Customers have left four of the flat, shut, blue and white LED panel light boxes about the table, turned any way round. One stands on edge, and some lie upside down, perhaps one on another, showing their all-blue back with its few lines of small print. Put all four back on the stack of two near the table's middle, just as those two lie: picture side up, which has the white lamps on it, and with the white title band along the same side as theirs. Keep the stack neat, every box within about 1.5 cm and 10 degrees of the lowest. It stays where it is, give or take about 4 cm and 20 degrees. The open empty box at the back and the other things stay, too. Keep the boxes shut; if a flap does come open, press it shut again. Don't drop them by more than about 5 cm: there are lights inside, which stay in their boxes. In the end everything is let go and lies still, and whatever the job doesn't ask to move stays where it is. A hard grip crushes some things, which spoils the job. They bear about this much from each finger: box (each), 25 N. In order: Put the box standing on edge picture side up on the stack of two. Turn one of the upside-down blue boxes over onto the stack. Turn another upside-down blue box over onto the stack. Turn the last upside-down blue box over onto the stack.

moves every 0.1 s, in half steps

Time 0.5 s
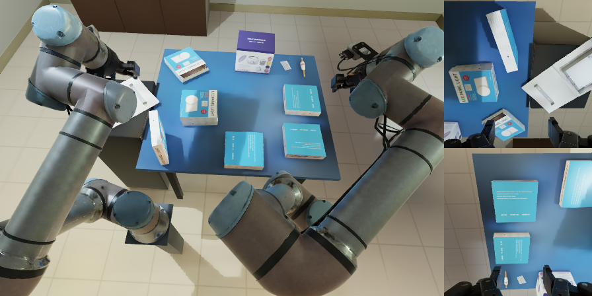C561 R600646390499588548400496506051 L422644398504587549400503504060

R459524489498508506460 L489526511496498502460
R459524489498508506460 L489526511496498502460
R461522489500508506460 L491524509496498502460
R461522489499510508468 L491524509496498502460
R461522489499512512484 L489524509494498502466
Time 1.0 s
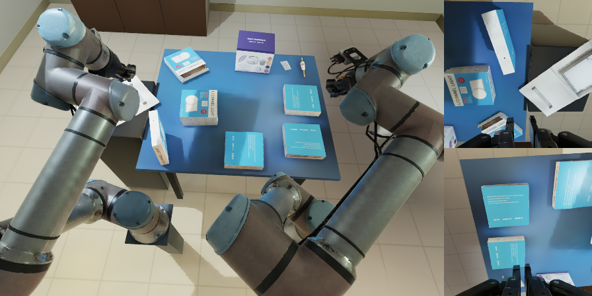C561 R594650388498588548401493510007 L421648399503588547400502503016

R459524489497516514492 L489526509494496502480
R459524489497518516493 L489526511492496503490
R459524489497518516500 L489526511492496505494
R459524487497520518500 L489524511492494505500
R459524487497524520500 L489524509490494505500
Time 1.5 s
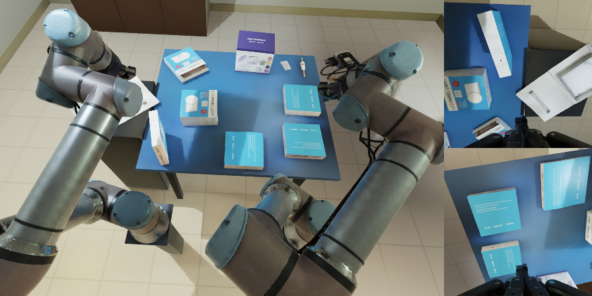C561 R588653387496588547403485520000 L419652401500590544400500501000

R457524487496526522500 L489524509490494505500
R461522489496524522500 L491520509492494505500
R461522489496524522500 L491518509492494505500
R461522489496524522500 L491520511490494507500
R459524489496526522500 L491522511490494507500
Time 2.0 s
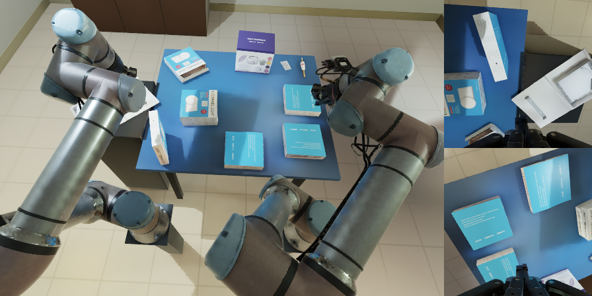C561 R582657385492589546409475532000 L418655402497592539400497498000

R463520489495524520500 L493520509490496507500
R461520489493524521500 L493520509490496505500
R461520489493524521500 L493520509490496505500
R459522489494526523500 L493520511490494505500
R463520489493524521500 L491518509492494505500
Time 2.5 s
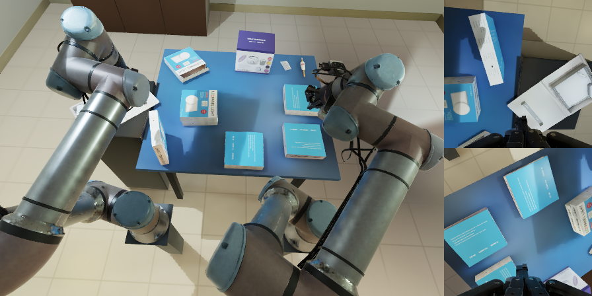C561 R576660383488589544417466545000 L417658403493594534400494496000

R461522489493524521500 L493520511490494507500
R461522489493524521500 L493520511490494507500
R459522487494526523500 L493522511490494507500
R461520489493524521500 L495520510490494505500
R461520489493524521500 L495520510492494505500
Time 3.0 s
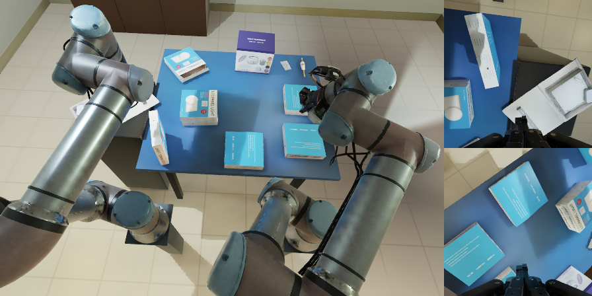C561 R571663381484589543428460556000 L415662405489595530401491493000

R459520489491524521500 L495520510490496505500
R459522487491526521500 L495520510490496507500
R461520489491524521500 L495518508490496507500
R461520489491524521500 L495520508490494507500
R459520489491524521500 L495520510492494507500
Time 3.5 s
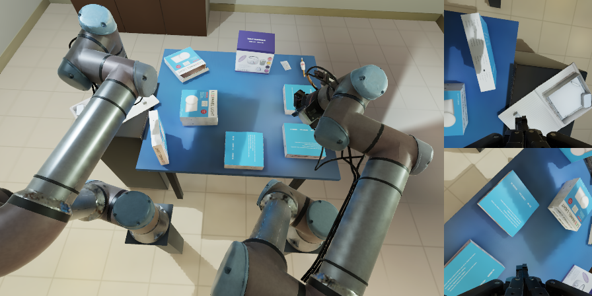C561 R565666380480589542440455566000 L415665406486596525401488491000

R459522487491524521500 L495520510492494507500
R461520489491524519500 L497520510492496505500
R459520487491524519500 L497520510492496505500
R459520487491524519500 L497520510490496505500
R457520487489526519500 L497520510490494507500
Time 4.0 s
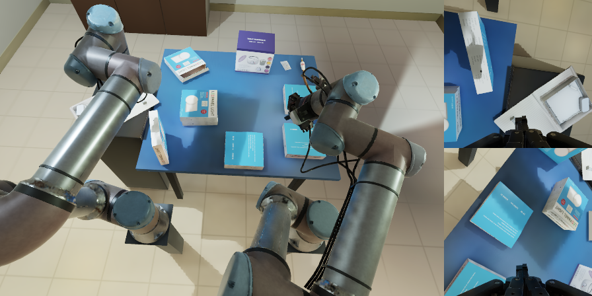C561 R559669378476588540454453575000 L414668407483596520402485490000

R459520489489524519500 L495520510490494507500
R459520489489524519500 L495520510490494507500
R457520489489524519500 L497520512490494507500
R457522487489524519500 L497520512490494507500
R457520487489524519500 L499520512492494507500
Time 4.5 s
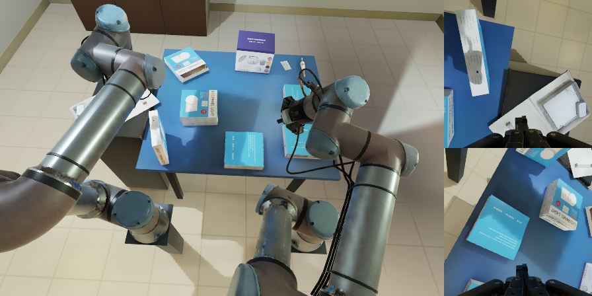C561 R553672376473588538468454583000 L413671409479597514403481488000

R457520487489524519500 L499520510492496507500
R457520487489524519500 L499520510492496507500
R457520487489524519500 L499520510490496507500
R457520487489524519500 L499520510490494505500
R457520487487524519500 L499520512490494505500
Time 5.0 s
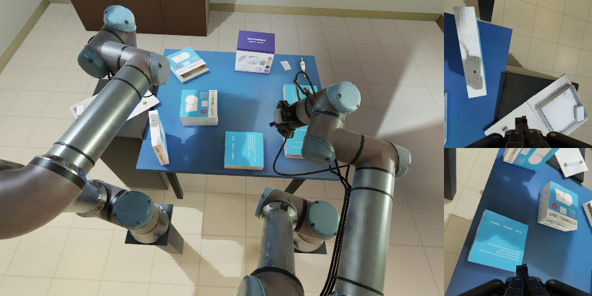C561 R547675374469588537484457589000 L413674410476597509404477486000

R455522487487524519500 L499520512490494505500
R455522487487524519500 L499520512492494507500
R455522489487524519500 L499520510492494507500
R455522489485524519500 L499520510492494507500
R455522489485524517500 L501520510492496507500
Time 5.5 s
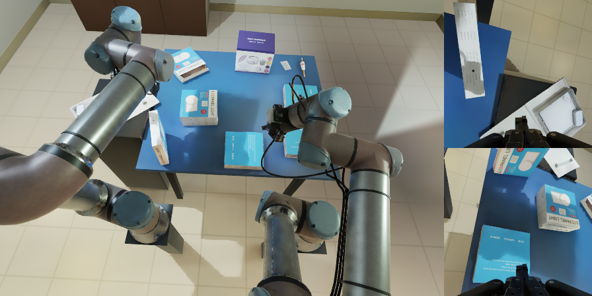C561 R540678372465587535499462592000 L413678412473596504405473484000

R455520487485524517500 L501520512490496507500
R455520487485524517500 L501520512490496507500
R465516490489518513500 L501514510492496505500
R465516490489518513500 L501514508494496504500
R463516491489518515500 L501514508494496504500
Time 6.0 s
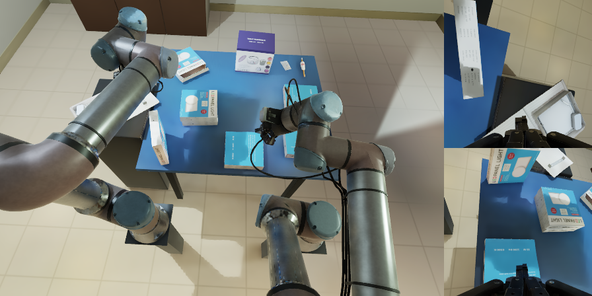C561 R534681371462586534512469594000 L413680413470595500406470484000

R461518489487520515500 L501516510492496507500
R457520489487522517500 L503518510492496507500
R465516490489518513500 L503514508494496504500
R463516491489518513500 L503516508494496504500
R463516489489518513500 L503516508494496504500
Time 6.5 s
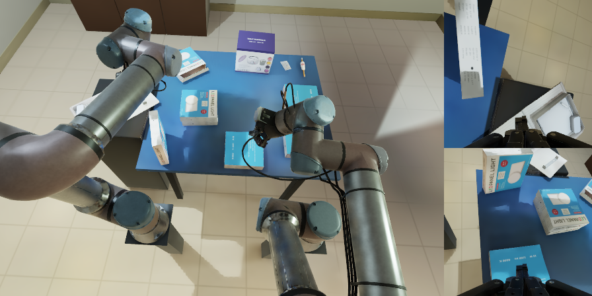C561 R529683369459585532524476594000 L413683414467594496407467483000

R459518489487518515500 L503516510492496507500
R457520489485520515500 L503518510492496507500
R463516491487516513500 L503514510492496505500
R463516491487518513500 L503514510492496505500
R461516491487518513500 L503516510492496505500
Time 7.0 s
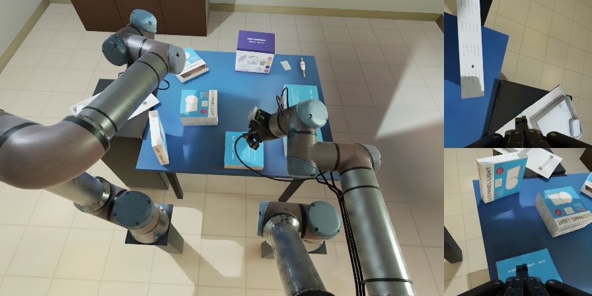C561 R523686368456585531534484593000 L414685415465593491408464482000

R459518489487520513500 L503516510492496507500
R457518489485520515500 L503518510492494507500
R463516491487518513500 L505516508494496506500
R461516491487518513500 L505516508494496504500
R461516491487518513500 L505516508494496504500
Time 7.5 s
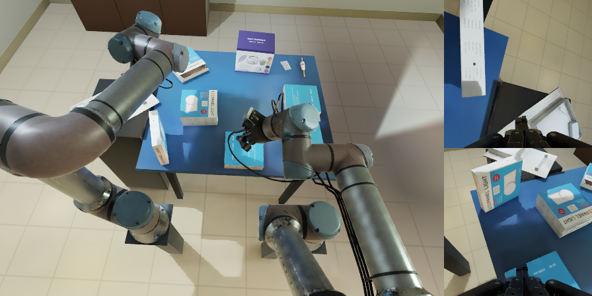C561 R518688366454584529544493589000 L414688416462592487410461481000

R457518489485518513500 L505516508494496504500
R455520489485520513500 L505518510492496507500
R461516491487516511500 L505514508494496506500
R461516491487516511500 L505516508494496506500
R461518491485518511500 L505516508494496506500
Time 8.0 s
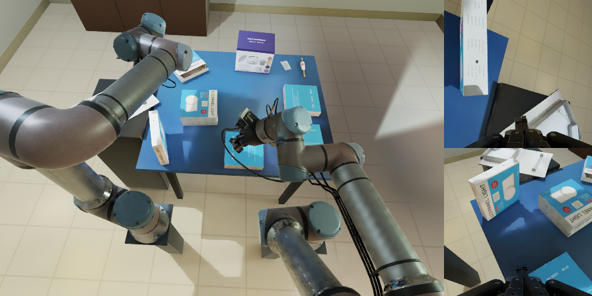C561 R512691365451583528553502585000 L415690417460590483412457481000

R459518489485518513500 L505516510492496505500
R457520489483520513500 L507518510492496505500
R461516491485518511500 L507514508492496505500
R459516491485516511500 L507516508492496505500
R459516491485516511500 L507516508492496507500
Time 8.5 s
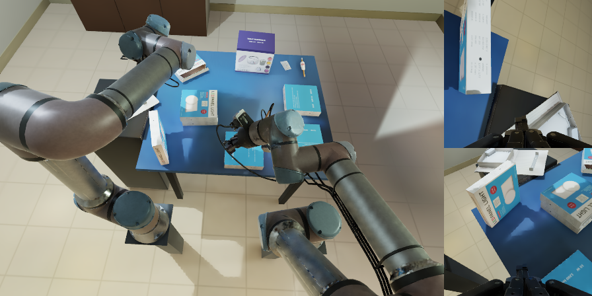C561 R506693364449582526560513579000 L415693418458588479413454481000

R457518491485518513500 L507516508492496507500
R455520489483518513500 L507518508492496507500
R459518491485518511500 L507514508494496506500
R459516491485518511500 L507516508494496504500
R459516491485518511500 L507516508494496504500
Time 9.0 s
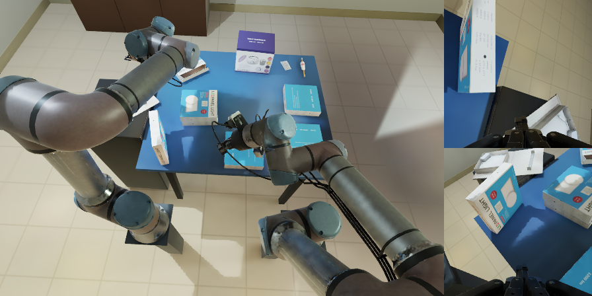C561 R499696362446580525566523572000 L416695419456586475415451481000

R457518491483518511500 L507516508494496506500
R455518491483518511500 L507518508492496507500
R459516491485516511500 L506516506494496506500
R459516491485516511500 L506516506494496506500
R459518491485516511500 L508516505494496504500
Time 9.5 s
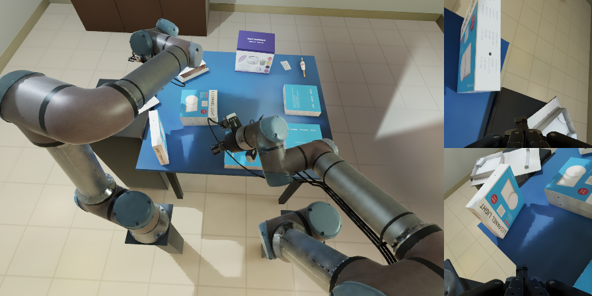C561 R493698361443579523571532563000 L417698420454584471417448481000

R457518491483518511500 L509516507492496505500
R455518491481518511500 L509518507492496505500
R459516493483516511500 L508516505492496505500
R457516493483516511500 L508516505492496507500
R457516493483516511500 L508516505494496506500
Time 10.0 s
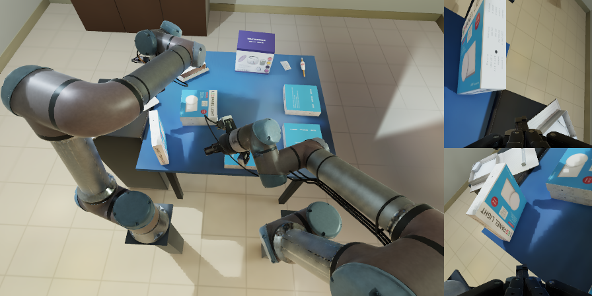C561 R487701360441578521574541553000 L418700421453582467419445481000

R453516493483518511500 L508516505494496506500
R453516493483518511500 L508518505492496507500
R458512495485516511500 L508516505494496506500
R458512497485516509500 L508516505494496504500
R456514497485514509500 L508516505494496504500
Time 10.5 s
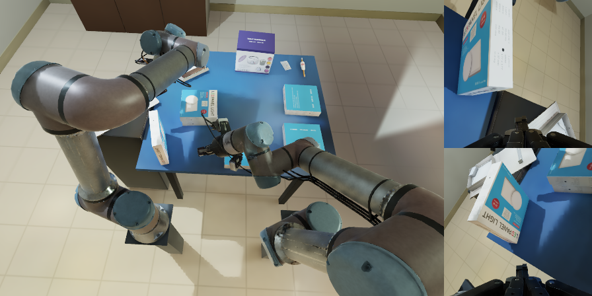C561 R481703359438576520575550543000 L419703421451579463421442481000

R456514497485514509500 L508518503494496504500
R454516497485514509500 L508518503494496504500
R454516497485514509500 L508518503494498504500
R458514497486514507500 L508516503494498504500
R462514497488512507500 L508514503494498504500
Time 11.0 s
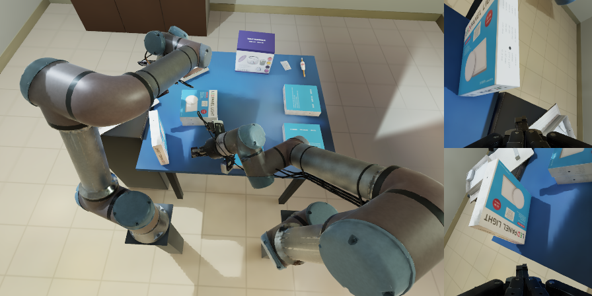C561 R474706358437575518576556533000 L420705422450577460422440482000

R464512499490510505500 L506514504496498504500
R466512498492508505500 L506514504
R468510498492506505500 L506512502
R470510498494506504500 L506512502498498502500
R474508500494504504500 L506510502
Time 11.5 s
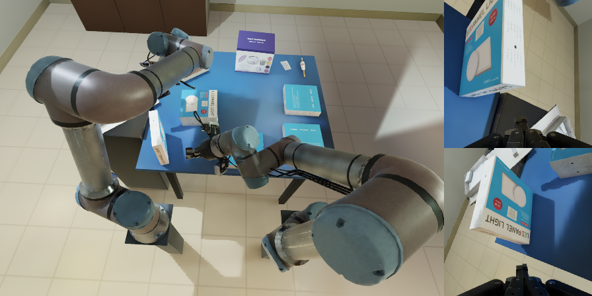C561 R469708358435574517576559527000 L421707422449575459424438482000

R476508500494504502500 L506510502
R478506500496504502500 L504508502
R480506499 L504508502498500502500
R482504499496504502500 L504508502
R484504501 L504506502
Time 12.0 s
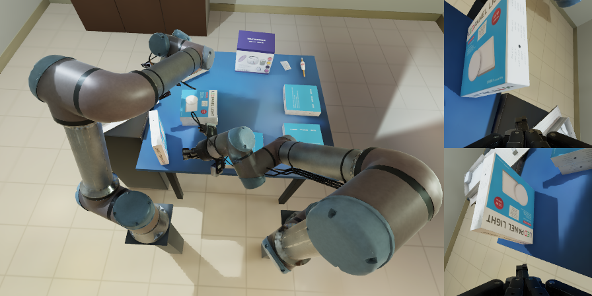C561 R466709358435574517576561524000 L422708422449575458424437482000

R484504501 L504506502
R486504501 L502504502
R488504501498502502500 L502504502498498500500
R488502501 L502504502
R490502501 L502504502
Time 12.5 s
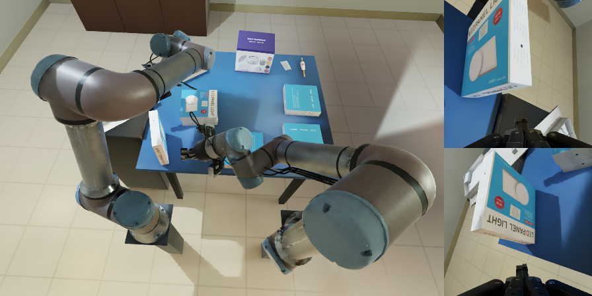C561 R465710358435574517575562522000 L422709422448574457424437482000

R490502501 L502504502
R490502501498502500500 L500504502
R490502501 L500504502
R490502501
R490502501498502502500 L500502500
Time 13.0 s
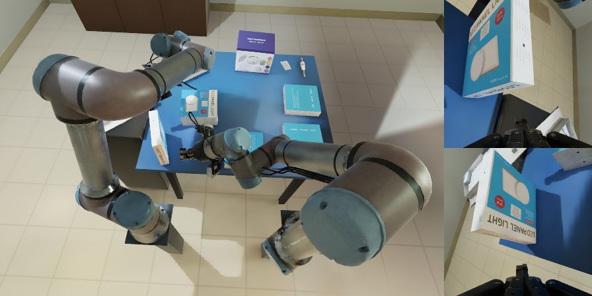C561 R463710357435574517575562521000 L422710422449574456424437482000

R490502501 L502502500
R490502501 L502502500500500502500
R490500501
R492500501 L502502500
R494500500
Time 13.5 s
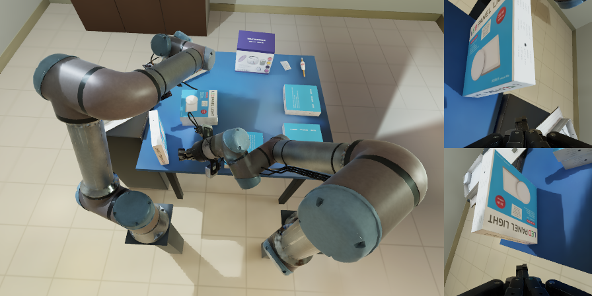C561 R462711357434573517575563520000 L422710423448574456425437482000

R496500500
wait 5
R488504501498502500500 L500504500
R478508500 L502510500
R468512498 L504514500
R460514499496502500500 L504518500
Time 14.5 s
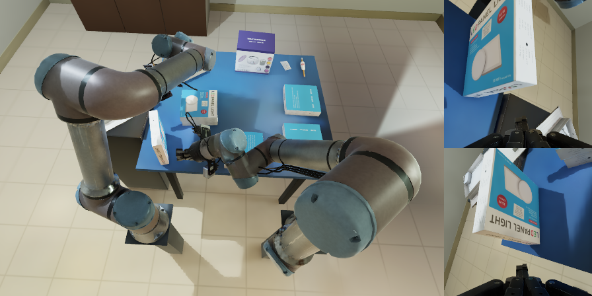C561 R460711357434573517575563520000 L423711423448573456425436482000

R456516499 L504520498498500500500
R456518499 L506522498
R456518499496502502500 L506522498
R458518499 L506522498
R460516499 L504520498
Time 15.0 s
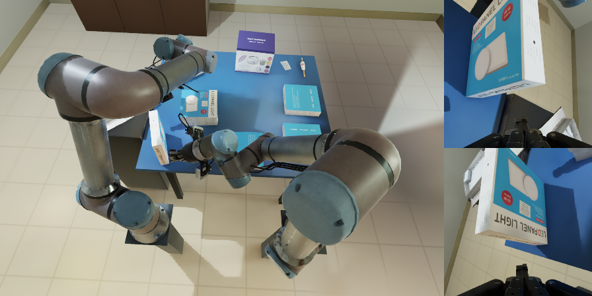C561 R453714357434573516575564518000 L423714423448573456425436483000

R462516499 L504518498
R466514498 L504518498
R468514498 L504516498
R472512498 L504514498
R474512500 L502514498
